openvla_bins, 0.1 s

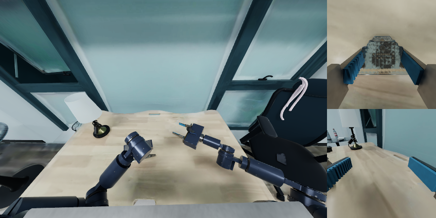R 101 140 656, -82 -25 52, 56 -55 62, 91. L -151 302 654, -4 57 82, 98 -15 16, 53. Base. Camera 695, -2 -75 -66

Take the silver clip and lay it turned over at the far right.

128 128 128 128 128 128 254 128 122 122 128 128 128 36 128 128 128
